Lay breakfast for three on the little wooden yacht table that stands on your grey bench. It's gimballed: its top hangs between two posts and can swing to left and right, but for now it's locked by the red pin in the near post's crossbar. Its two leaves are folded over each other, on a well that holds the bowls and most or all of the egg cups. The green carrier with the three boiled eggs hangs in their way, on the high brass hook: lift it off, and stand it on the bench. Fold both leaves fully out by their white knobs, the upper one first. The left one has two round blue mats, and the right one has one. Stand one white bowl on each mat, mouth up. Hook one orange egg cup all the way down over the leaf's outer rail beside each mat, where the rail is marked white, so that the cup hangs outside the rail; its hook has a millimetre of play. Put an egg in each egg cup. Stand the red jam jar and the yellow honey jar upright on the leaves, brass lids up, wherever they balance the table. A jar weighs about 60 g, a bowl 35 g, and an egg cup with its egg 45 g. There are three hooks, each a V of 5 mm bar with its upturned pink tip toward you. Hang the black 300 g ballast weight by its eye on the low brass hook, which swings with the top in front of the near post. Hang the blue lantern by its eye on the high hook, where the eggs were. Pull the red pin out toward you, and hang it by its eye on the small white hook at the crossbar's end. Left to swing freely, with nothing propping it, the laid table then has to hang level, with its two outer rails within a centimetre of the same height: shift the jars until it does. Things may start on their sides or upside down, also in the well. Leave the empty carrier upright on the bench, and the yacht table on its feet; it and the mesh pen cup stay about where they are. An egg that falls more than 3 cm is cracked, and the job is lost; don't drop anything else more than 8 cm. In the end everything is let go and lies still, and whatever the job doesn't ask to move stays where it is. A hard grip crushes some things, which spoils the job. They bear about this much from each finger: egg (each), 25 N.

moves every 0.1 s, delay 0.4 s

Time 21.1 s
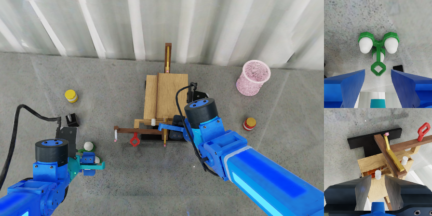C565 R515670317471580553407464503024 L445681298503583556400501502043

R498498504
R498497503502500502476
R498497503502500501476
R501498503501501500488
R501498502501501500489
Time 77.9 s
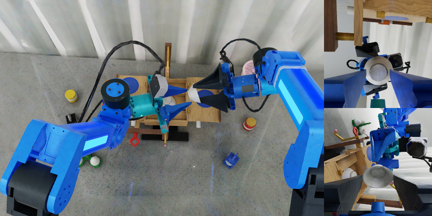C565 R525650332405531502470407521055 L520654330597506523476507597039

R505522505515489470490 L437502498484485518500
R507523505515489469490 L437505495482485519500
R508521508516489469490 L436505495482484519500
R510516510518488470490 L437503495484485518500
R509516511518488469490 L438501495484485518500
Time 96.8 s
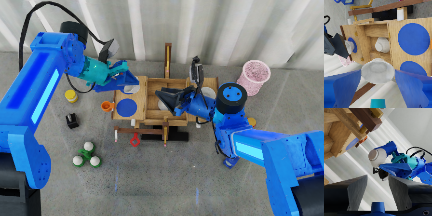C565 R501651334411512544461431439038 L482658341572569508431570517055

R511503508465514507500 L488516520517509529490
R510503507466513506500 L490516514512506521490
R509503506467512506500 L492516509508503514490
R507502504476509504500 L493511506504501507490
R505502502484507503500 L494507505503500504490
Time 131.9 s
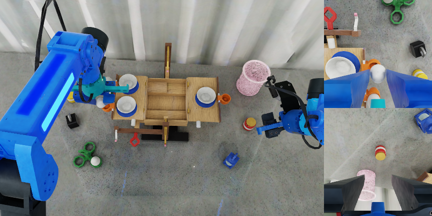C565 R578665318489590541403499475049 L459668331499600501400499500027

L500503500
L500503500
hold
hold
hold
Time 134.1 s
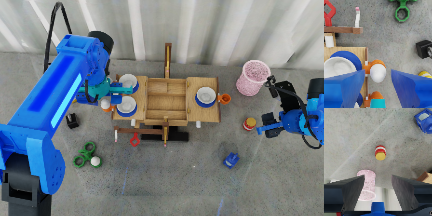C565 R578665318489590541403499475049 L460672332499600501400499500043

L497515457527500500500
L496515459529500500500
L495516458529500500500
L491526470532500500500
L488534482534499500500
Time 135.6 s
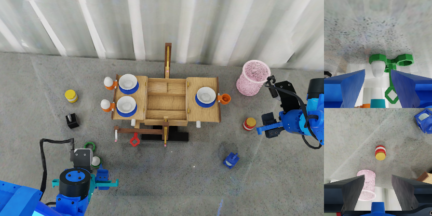C565 R578665318489590541403499475049 L452693293501572570400500501043

L501507509500499500500
L501508511
L500507510
L499504506
L500500504
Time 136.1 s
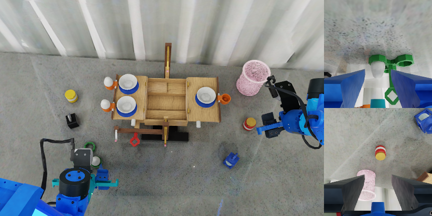C565 R578665318489590541403499475049 L452694294501572569400500501043

L500499502501500499495
L500499502501500499495
L500499501500500500493
L501500500500500500493
L501500500500500500493
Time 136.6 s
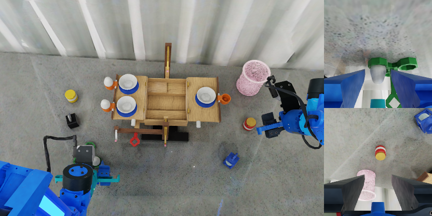C565 R578665318489590541403499475049 L452696297500572569400500501043

L500500500500500500493
L500500501500500500493
L500500501500500500493
L500500500500500500493
L500500500500500500495
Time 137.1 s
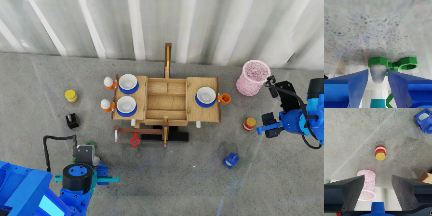C565 R578665318489590541403499475049 L452696297501572570400500501030

L500500500500500500495
L500500500500500500506
hold
hold
hold
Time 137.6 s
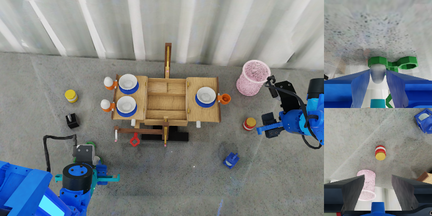C565 R578665318489590541403499475049 L452696297501572570400500501026

L500493500
L500485500
L505483499
L509486496
L519485497498502500500
L526482501499503500500
L537475505499508500500
L543470506499512501500
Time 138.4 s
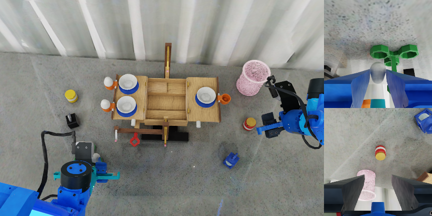C565 R578665318489590541403499475049 L453690298501571571400501502026

L547468507499515501500
L547469506499516501500
L548469507499517501500
L548468507499517501500
L550471510499517501500
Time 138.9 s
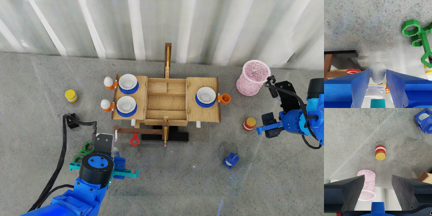C565 R578665318489590541403499475049 L468680299510570570401501513026

L551474513500518501500
L552482519500519501500
L552487523500519501500
L551495528500519501500
L550500531500519501500
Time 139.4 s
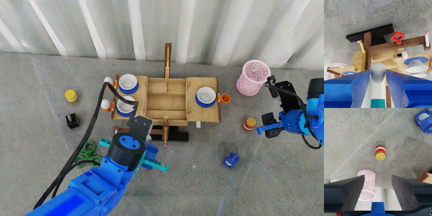C565 R578665318489590541403499475049 L494663305529570565409501540026

L549505533501518501500
L549506533501518500500
L549506533501518500500
L549507533500519501500
L545508530500517501500
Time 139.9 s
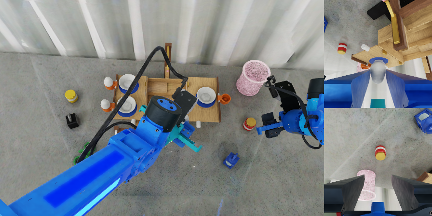C565 R578665318489590541403499475049 L518660318546570554424500565026

L542511526499516501500
L532514518499511501500
L523518510499507501500
L514518504499503501500
L509517502
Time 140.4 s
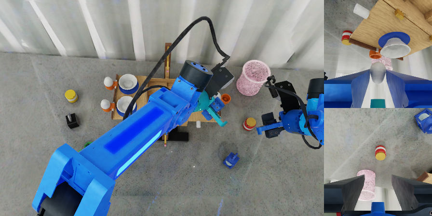C565 R578665318489590541403499475049 L541662336559569541443499582026

L505513501
L503509501
L503504501
L502503501
L501504500
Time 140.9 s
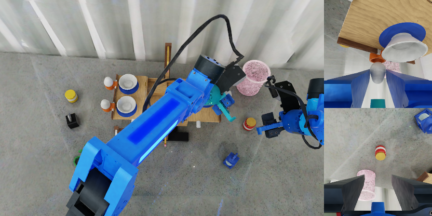C565 R578665318489590541403499475049 L549669340561571536449500586026

L502504499
L502503499
L501504499
L501503499
L501502500
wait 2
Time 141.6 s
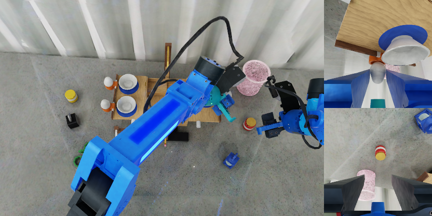C565 R578665318489590541403499475049 L549670340561570536450499586026

hold
hold
L500499500500500500517
L500499500500500500517
L500499500500500500511
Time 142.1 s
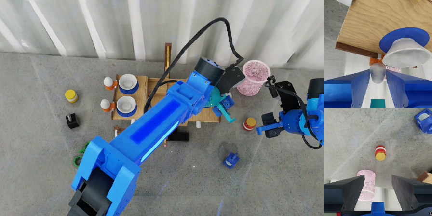C565 R578665318489590541403499475049 L550672340561570536450500586026

hold
hold
hold
R498511503499501500500 L492492495
R496521506498501499500 L483485491
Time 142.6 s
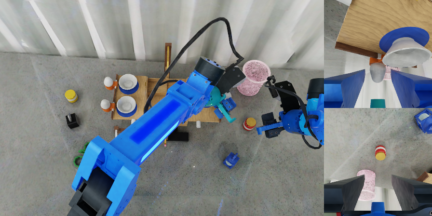C565 R578665318489590541403499475049 L550671340561570536450500587042

R494536511497501498500 L468479487
R494544513496501498500 L458477484
R494545514496502498500 L451480482
R495541515497502498500 L450482482
R496530512 L451482481
R498521508 L452482480
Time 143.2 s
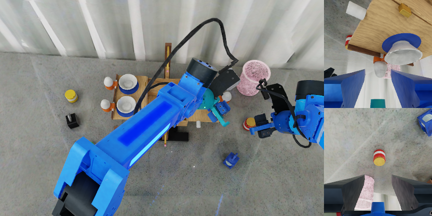C565 R576673320489592539403499475049 L544668336561571534451500587042

R500509505 L450484482
R500503503 L448486483
L446492488
L445496491
L444503496
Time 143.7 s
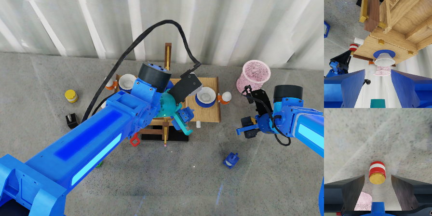C565 R574691325491594534403500475049 L517658327561571536449500586042

L444506499
L445509502
L446510503
L449511503
L450509504
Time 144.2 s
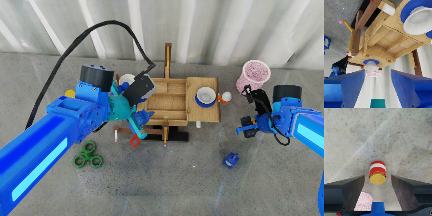C565 R574691326492593535403500476049 L491656324561570537449500586042

L463505502
L475503500
L491500498
L498499498
L501499497
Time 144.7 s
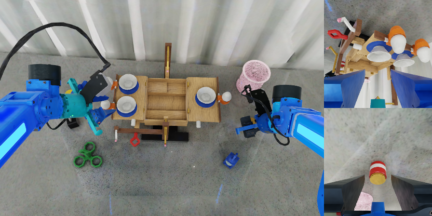C565 R574691326492594534403500476049 L465661328561570537448500586042

L501498497
L501498498
L501499498
L501499498
hold
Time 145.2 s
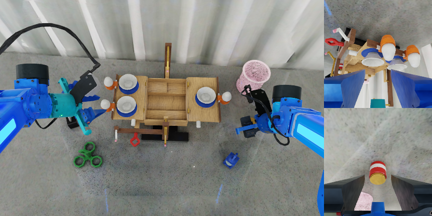C565 R574691326492594534403500476049 L461662328561570536450500586042

hold
hold
hold
hold
hold
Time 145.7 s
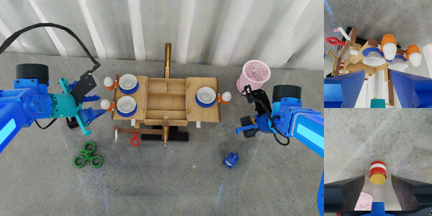C565 R574691326492594534403500476049 L461661328562570536450500587042

hold
R500505502
R499510505
R499512505
R499510505
R500505504
R500502503
R500500502500500500460
R500499501500500500460
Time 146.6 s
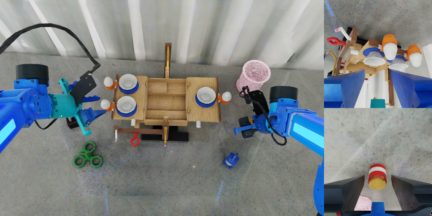C565 R573695327492594534403500476049 L461661328562570536450500587042

R500500499499500500465
R500500499499500500467
R500500499500500500467
R500500500500500500467
hold
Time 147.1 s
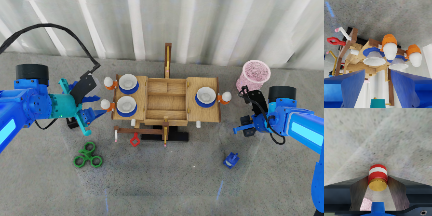C565 R573696328492594534403500476034 L461661328562570536450500587042

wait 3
R496486497
R492473495
R483458491
R477453487
R473452483
R474453483
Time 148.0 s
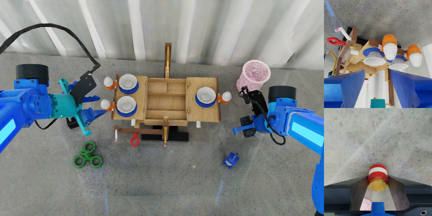C565 R573694326492594533403500476034 L461661328562570536450500587042

R474454483
R473454483
R464462491499502500490
R457470498
R454494508
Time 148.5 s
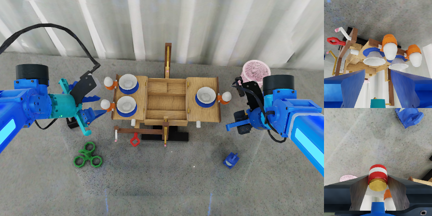C565 R562674322492594534403501475034 L461661328562570536450500587042

R455511515
R461523520
R464522523
R477517519502502501490
R489514511
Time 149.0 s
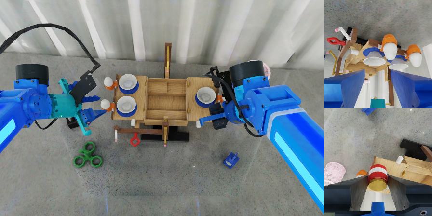C565 R541660320491594533403500475034 L461661328562570536450500587042

R498509507
R499505505
R500502504
R500500503
R500500503
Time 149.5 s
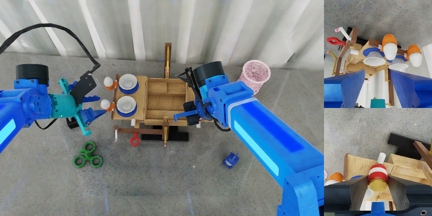C565 R529671326492595532403499476034 L461661328562570536450500587042

R500500503
R501500503
R501500502
hold
hold
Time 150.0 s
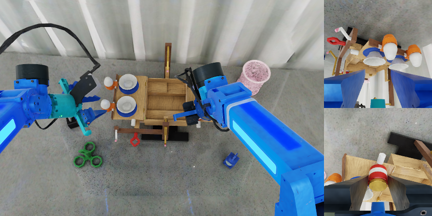C565 R529672327492594532403499477034 L461661328562570536450500587042

hold
hold
R500500500500500500516
R500500500500500500516
R500500500500500500514
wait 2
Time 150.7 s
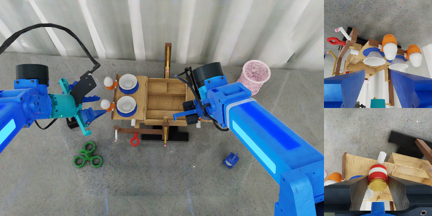C565 R529672327492594533403500477034 L461661328562570536450500587042

hold
R501493497 L488505504498495503507
R501487495 L475511509495490505507
R501484494 L460519515491483507500
R501486495 L450523517489478508500
R500491496 L448526518488476509500
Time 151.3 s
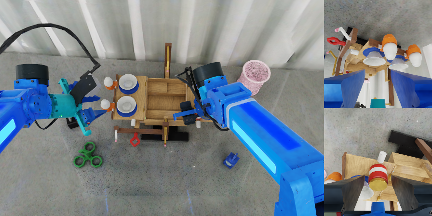C565 R529672327492594533403500477049 L461661328562570536450500587042

R500495498 L448527519488475509500
R500497499 L454531521488475509500
R500497499 L458534524488474509500
R500497499 L468539527487475509500
R500497499 L475542529488475509500
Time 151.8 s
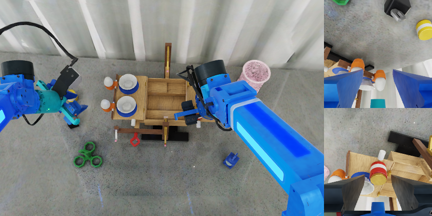C565 R529667326492594533403500477049 L442671335543581541427504568049

L486534522490480507500
L493525515493486505500
L496511507496492503500
L496505502498496502500
L497502500
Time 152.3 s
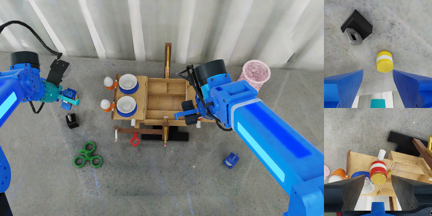C565 R530667325492594533403500477049 L427687348516592536407502536049

L498502501
L498502500
L498502500
hold
hold
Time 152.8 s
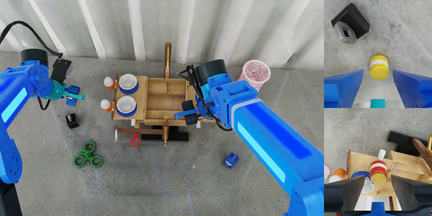C565 R530666325492594533403500477049 L426691350510594533404501527049

hold
hold
hold
L501506503
L502511505
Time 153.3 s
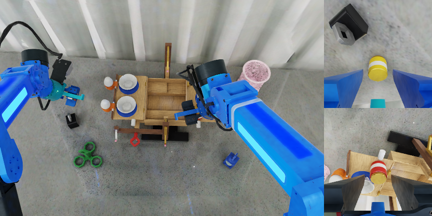C565 R530666325492594533403500477049 L425692350509594533404500527049

L502513505
L501511505
L500505504
L499501502
L500499502501500500460
L500499502501500500460
L500499501501500500465
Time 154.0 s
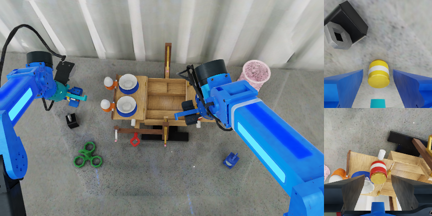C565 R530666325492594533403500477049 L426697352509594532404500527049

L500499501501500500468
L500500501501500500468
L500500500500500500468
hold
hold
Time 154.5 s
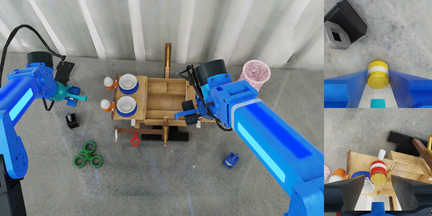C565 R530666325492594533403500477049 L426697352509594532404500527033

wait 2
R494491500 L504487496502501496490
R489483500500501501500 L509474491505502493490
R481480494498505512500 L517459487511504486490
R478483488496509523500 L522452484516505481490
R475486484494512532500 L526451481518505477490
R473487485494514535500 L527452481518505477490
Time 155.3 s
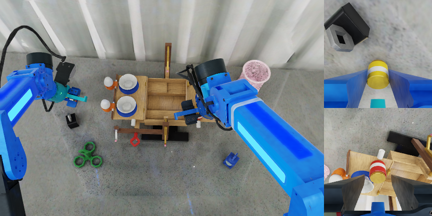C565 R529665325492594533403499477049 L427695350511594533404502527033

R471485486494514537500 L530453481519506476490
R471484487494513538500 L533453480520507476490
R472483488494513537500 L536456478520507475490
R471482488494513537500 L539458477520506475490
R468481491492511537500 L542462477521506474490
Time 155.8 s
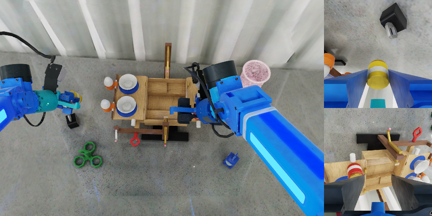C565 R519658319461587531408461494049 L437675339541577550410525535033

R466481494490508537500 L544463477522507474490
R463482498486502536500 L544464477521507475490
R461484501482498535500 L542463477521506476490
R461487504479492532500 L532470482517504482490
R460488507478487530500 L522475487513503487490
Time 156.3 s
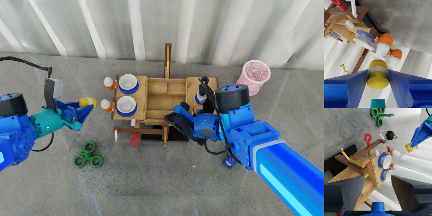C565 R506653312426558534445419518049 L455660326569539561428547551033

R462489508479484527500 L509483495508501493490
R464490507479483524500 L502491498504500497490
R474492505484486518500 L499496500
R483493502489490512500 L499498500
R492496500494495506500 L499498500
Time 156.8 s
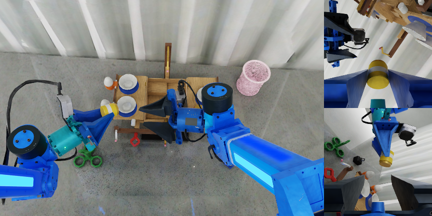C565 R488648315403521515488411543049 L471649317580503560447552567033

R497498499497498502500 L499498500
L499498500
R500502499
R500502499
R500502499
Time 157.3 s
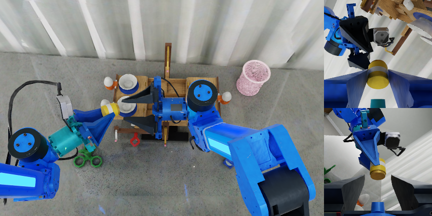C565 R479645317400500499499419559049 L471648317580500560449552568033

R500502499
R500502500
hold
hold
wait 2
R491498499
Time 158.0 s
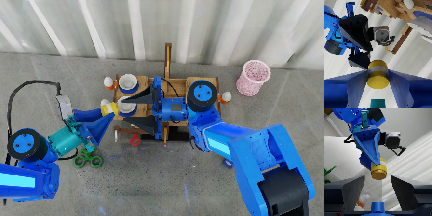C565 R479646317400500498499419559049 L471647317580500560448552568033

R482496499501499500500
R479497499
R480500500
R489502501
R497502503
R500501503
R500501503
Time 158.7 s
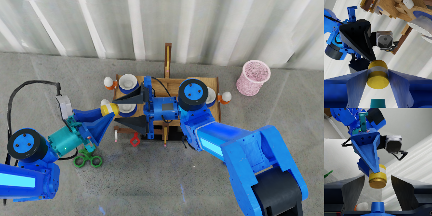C565 R472644316400499495498419558049 L471647317580500560448551568033

R500501503500502499460
R500501502500501499460
R500500501500501500465
R500500500500500500467
R500500500500500500467
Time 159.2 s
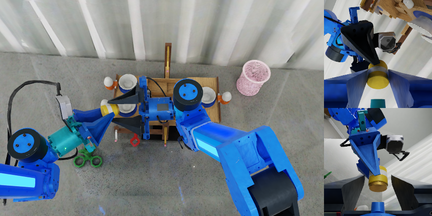C565 R471645316400500496498419559042 L471647317580500560448551568033

R500500500500500500467
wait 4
L500500501500500500516
L500500500500500500516
L500500500500500500514
hold
L500502500
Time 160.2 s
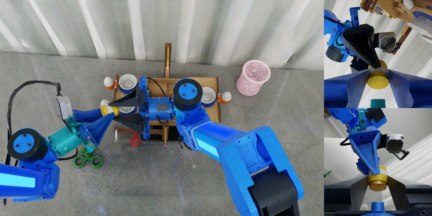C565 R471645317400500496498419558034 L471647317580500560448552568034

L500502500
hold
hold
hold
hold
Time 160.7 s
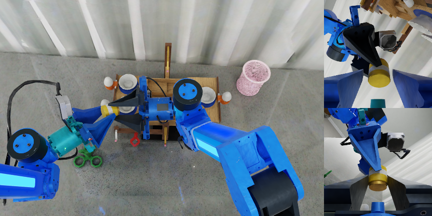C565 R471645317400500497498419559034 L471647317580500560448551569048

hold
R510498504503503499490 L489499496498498499500
R520496508506505497490 L478497492495497498500
R525485508516511493490 L475502496484492494507
R524475505524516489490 L480510502475488490507
R527478507529516483490 L483517506469484488500
R532487511529515479490 L480518508467482487500
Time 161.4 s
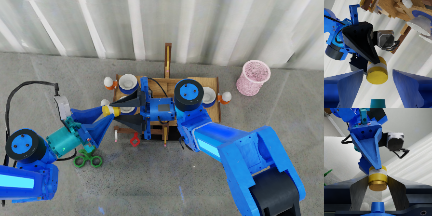C565 R471645317400501497498418558034 L470647317579500561448552568048

R537499516525513477490 L480518508467482487500
R536502515522510477490 L479518508467482486500
R537506517521506475490 L479517508467482486500
R540507521523504472490 L479517508467482487500
R542512524522501468490 L480517507467482487500
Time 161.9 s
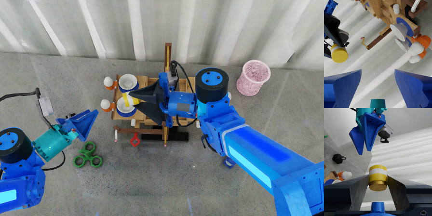C565 R484636320404517521490405528034 L460650318566515573445577534055

R542516525520499466490 L480518506467482487500
R538520524516496467490 L480517505468482487500
R535525522513494468490 L480517505468482487500
R533528522511492467490 L481518505467482487500
R534528524511491466490 L481518504467481487500
